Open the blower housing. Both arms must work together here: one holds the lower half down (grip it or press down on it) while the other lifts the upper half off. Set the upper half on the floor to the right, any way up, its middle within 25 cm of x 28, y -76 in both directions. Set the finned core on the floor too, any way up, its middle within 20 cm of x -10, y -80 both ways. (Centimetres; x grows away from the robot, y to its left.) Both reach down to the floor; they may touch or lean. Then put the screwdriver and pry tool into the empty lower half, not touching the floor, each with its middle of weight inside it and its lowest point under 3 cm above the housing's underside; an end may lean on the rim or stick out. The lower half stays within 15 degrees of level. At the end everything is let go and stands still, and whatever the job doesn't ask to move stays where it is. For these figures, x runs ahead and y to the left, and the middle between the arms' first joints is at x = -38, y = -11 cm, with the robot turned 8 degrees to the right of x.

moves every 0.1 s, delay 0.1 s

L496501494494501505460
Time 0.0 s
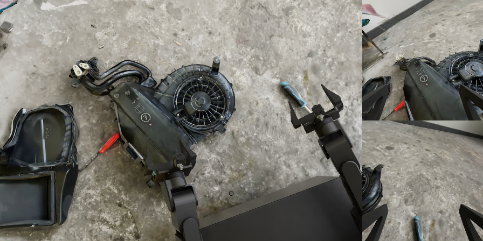C583 R585798303467535588586472543099e646793199 L483798267470535589594529520099e500793147

L492504488488503511460
R495492509498497500500 L489499487488505515460
R490482519497494500500 L488498486488505515460
R489469530500494501500 L491499487487505514460
R492469531500494500500 L491498487487504514467
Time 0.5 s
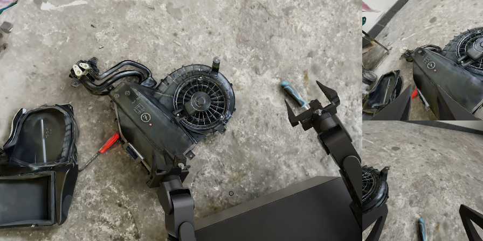C583 R581794306461538584583476550099e645793204 L479801261467548581588548507023e493790145

R492478526498494499500 L490497487487504514486
R493482525498494499500 L491498487488505514500
R490486521498494500500 L489496489488505515500
R488490518497494499500 L490497489487505514500
R485498513496494499500 L491496492488505514500
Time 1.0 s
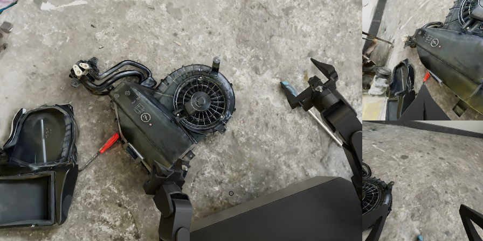C583 R574782316450540577576479561099e644789222 L475804253460560569575565487000e483785143

R483501510497494499500 L492497491488505514500
R480508504497493499500 L494499492488505514500
R477512500496493499500 L495499492488505514500
R474517496496493500500 L498500493488505514500
R472518494496493501500 L499501494488505514500
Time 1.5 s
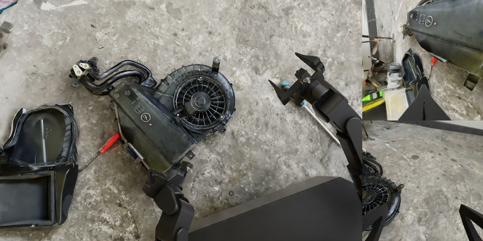C583 R565783319442543569569481570099e641787229 L472806248452565558559573467000e476781144

R468521491495493501500 L502503495488507512500
R467519491496493501500 L501504496488508511500
R468519491496493500500 L501505495487509509500
R469519491496492500500 L503507496486511507500
R469519491496492501500 L505509496486512505500
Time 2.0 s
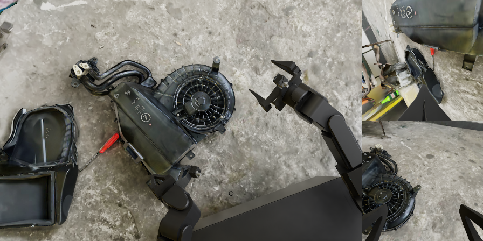C583 R550792314433546558559486579099e635787232 L475809244446569549537571440000e471778149

R470520492496493500500 L505510497486512505500
R469521491495493500500 L507513497486511505500
R469520490495493500500 L507516497486511506500e500501514
R470519491496493500500 L510518497485511505500e504504515
R470520491496493501500 L514518499485510504500
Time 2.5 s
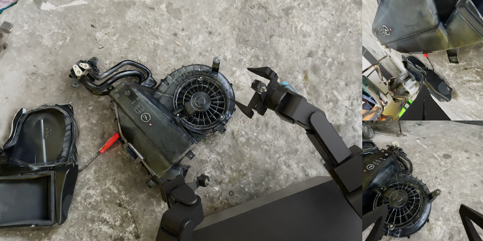C583 R536800310426549546548491587099e628787235 L480815241450575542515556418000e468776155

R469520491496493500500 L519519503486511503500
R469521490495493499500 L518519503486511504500
R470520491496493500500 L518521500484511504500
R472521492496493500500 L519520501485511503500e516511522
R477525493496494499500 L519520501485511503500e516510522
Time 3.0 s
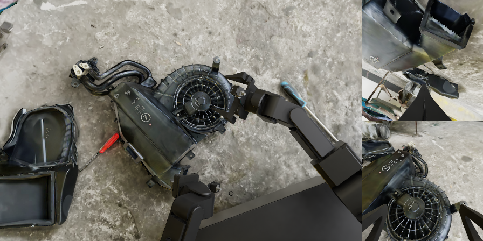C583 R522808305419549534537497593099e620785240 L489823240452581533492533406000e471779165

R480525494497494499500 L518520501485510504500
R484527496497497498500 L517521502485511504500
R487529498498499498500 L517522501485510503500
R490529498 L514526500487509503500
R493531499 L511530501489507503500e497492529
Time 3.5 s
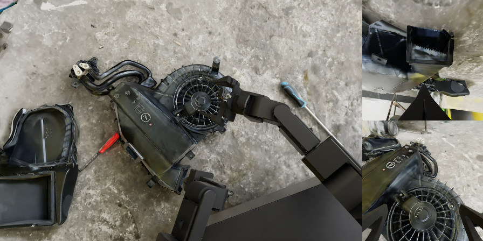C583 R513819303417549527531500595099e613782244 L499832240452585522471509405000e478782175

R495529501 L501532500493504504500e490487527
R496526500 L494531500496501503500
R496521499 L487526495497500504500
R497513499 L486521495498500504500
R498506499 L487517498499500504500
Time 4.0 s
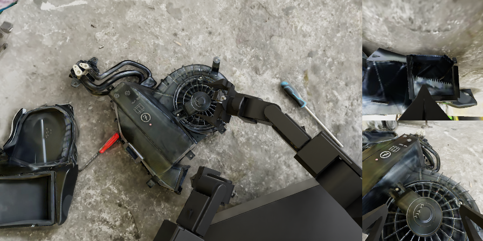C583 R512830304417550527531501595099e609780247 L504845241454587519466503406000e477780184

R497500500 L487514499499500504500
R497499500 L488511498498499503500e494493510
R497500500 L489509499498499503500e495493509
R497500500 L486508500499500504500
R498500500 L486509499499500504500
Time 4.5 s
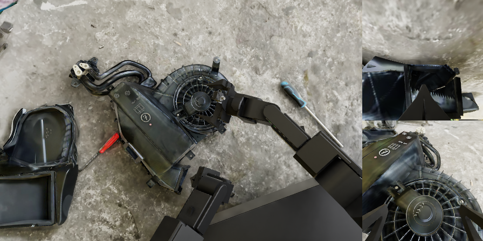C583 R512830304418550526531501595099e609779247 L504851241453586519466502406000e477778188

L489510497499500503500
L489507499
Re502497504 L489504500
Re502497504 L490502501
R502500501 L490501501
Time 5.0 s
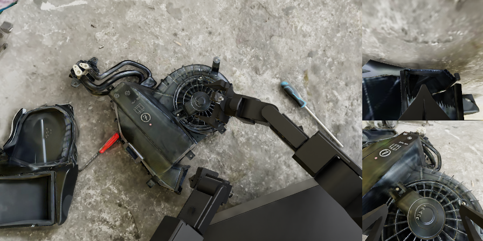C583 R510830303418550526530501595099e608779248 L503854240453586519466502406000e477778188

R504500503 L491500500
R504501502 L491500500
R503501502 L493501500
R504501502 L494501500
R503501502 L496500499
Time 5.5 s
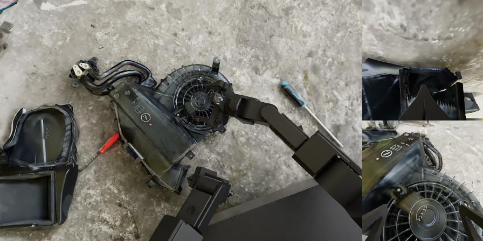C583 R510830303418550526530500595099e608779248 L502854241451585519466501406000e477778189

L497500499
hold
hold
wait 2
R499502500 L499502501
R499504500 L498505501
